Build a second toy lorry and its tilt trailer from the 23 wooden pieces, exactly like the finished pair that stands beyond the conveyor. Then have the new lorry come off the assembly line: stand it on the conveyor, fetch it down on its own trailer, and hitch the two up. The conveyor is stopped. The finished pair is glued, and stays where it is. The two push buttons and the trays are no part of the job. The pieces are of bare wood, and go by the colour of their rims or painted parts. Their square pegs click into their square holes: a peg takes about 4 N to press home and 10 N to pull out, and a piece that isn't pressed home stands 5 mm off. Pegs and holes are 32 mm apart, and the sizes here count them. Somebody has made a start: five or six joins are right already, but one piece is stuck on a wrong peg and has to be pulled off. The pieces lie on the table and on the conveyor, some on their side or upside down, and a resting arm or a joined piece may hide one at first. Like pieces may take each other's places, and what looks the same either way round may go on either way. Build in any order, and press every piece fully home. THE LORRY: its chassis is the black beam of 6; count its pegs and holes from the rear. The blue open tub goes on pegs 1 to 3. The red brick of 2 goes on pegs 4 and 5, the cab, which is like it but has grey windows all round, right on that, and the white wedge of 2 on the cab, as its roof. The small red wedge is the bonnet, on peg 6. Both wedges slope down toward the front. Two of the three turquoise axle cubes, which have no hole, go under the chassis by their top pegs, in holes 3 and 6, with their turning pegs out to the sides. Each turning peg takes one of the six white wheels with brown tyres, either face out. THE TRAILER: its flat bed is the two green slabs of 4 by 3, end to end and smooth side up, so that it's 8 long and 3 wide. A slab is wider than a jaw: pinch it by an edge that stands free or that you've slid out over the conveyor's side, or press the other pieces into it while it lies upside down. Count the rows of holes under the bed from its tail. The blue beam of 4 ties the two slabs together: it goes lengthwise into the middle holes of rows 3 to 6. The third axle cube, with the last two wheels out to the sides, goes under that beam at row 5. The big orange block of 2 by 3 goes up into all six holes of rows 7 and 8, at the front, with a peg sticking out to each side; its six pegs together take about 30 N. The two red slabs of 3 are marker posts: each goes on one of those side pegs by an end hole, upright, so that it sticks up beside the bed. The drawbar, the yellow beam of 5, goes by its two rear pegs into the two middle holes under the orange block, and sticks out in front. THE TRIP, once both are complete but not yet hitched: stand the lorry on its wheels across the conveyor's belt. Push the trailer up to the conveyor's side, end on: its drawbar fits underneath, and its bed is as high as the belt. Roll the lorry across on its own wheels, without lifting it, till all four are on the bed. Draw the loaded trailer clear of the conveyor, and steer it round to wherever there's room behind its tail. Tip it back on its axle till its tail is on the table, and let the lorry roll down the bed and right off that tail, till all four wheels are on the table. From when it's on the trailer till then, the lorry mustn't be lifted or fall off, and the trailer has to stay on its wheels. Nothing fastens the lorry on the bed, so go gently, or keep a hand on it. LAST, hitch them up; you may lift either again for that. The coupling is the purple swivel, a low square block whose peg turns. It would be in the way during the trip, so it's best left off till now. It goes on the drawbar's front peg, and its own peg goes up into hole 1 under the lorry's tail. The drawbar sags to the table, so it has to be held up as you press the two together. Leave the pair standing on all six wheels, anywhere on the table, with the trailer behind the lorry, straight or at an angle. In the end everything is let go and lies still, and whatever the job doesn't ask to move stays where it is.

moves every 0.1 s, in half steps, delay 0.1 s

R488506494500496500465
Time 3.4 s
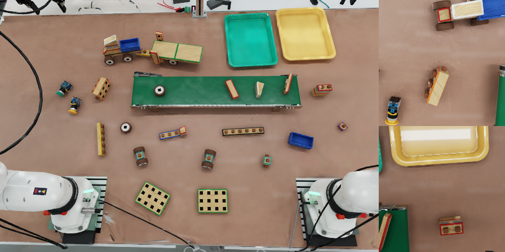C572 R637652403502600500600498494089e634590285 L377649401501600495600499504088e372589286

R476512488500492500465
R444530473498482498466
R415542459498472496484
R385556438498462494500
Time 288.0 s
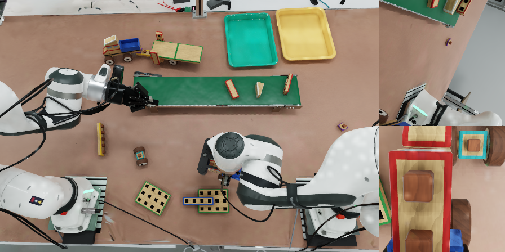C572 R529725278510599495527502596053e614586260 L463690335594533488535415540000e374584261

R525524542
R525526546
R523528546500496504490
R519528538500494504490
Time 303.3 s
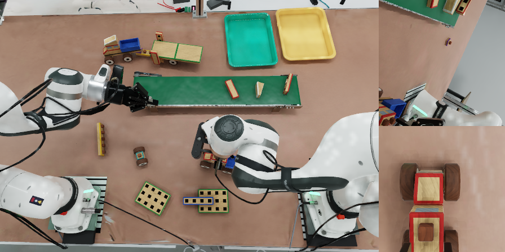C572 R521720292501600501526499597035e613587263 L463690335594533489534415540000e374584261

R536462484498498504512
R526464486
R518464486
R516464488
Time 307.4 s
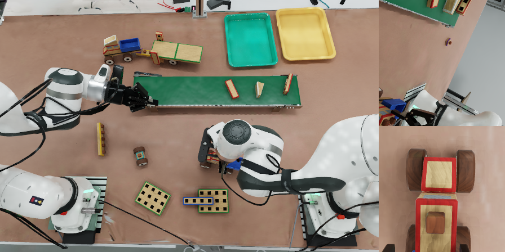C572 R524729289499600497524503597054e612587264 L463690335594533489534415540000e374584261

R512510508506502498500
R512506508506502500500
R510504510506502500500
R512502510506502500500
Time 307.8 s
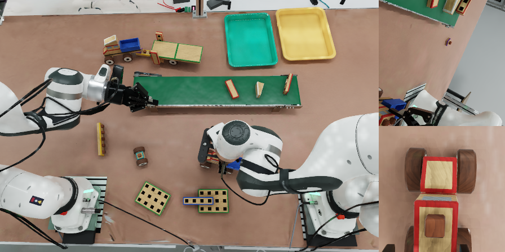C572 R524730289499600497524503597054e611588265 L463690335594533489534415540000e374584261

R514502508506502498500
R514502508506502498500
R512502506506502498500
R508500504
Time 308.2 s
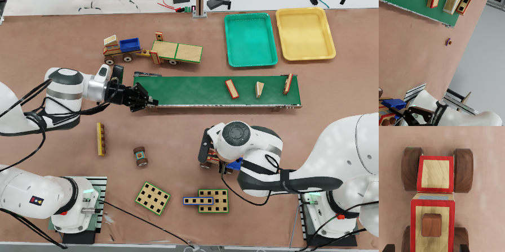C572 R525730289499600499524501597054e611588265 L463690335594533489534415540000e374584261

R506498504
R504496502
R502496502
R502494502
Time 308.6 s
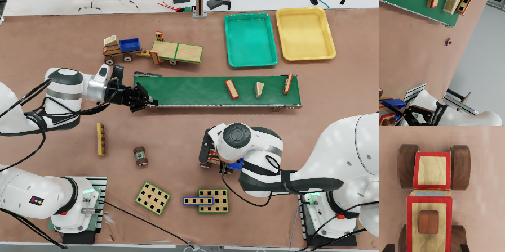C572 R525731290500600500524500597054e611588265 L463690335594533489534415540000e374584261

R502494502
R502496502
R502496500
R502496500
R500496500
R500496500
R502496498
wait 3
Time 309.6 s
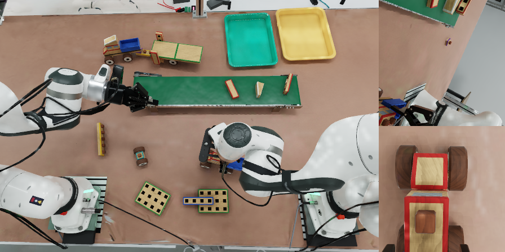C572 R525730290499600500525500597054e611588265 L463690335594533488534415540000e374584261

hold
hold
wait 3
R500500500500502500460
R500500500500502500460
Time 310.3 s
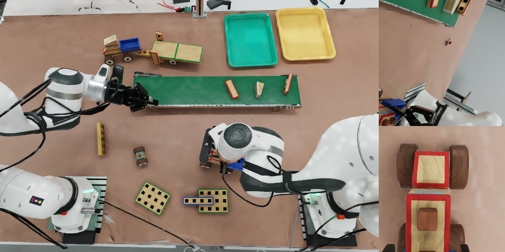C572 R526730290500600500524500597053e612587264 L463690335594533488534415540000e374584261

R500500500500500500460
R500500500500500500465
R500500500500500500469
R500500500500500500469
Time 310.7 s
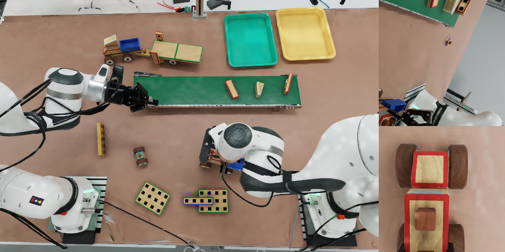C572 R526730290500600500525500597032e612587264 L463690335594533488534415540000e374584261

R500500500500500500469
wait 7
R500498500
R500488500
R500478500
R500454502
R500430502
R506406506498508502490
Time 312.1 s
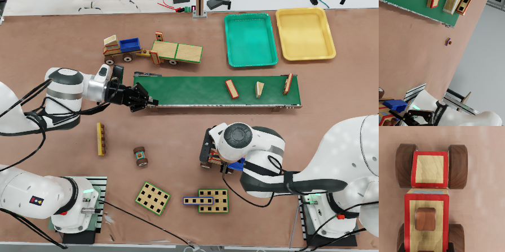C572 R526729290500600501525499597032e613587263 L463690335594533488534415540000e374584261

R510390510498516502490
R524390520498532504490
R538396531498544504490
R555412541496560506490
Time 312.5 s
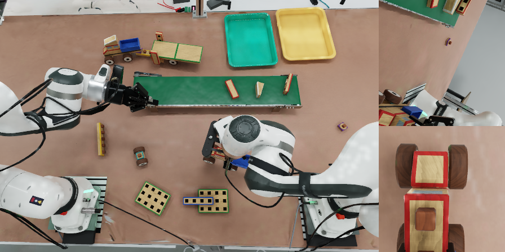C572 R530716292501600502534497594032e623585257 L463690335594533488534415540000e374584261

R569428545496568506490
R579442549494576506490
R583450549494580506490
R583456549496582506490
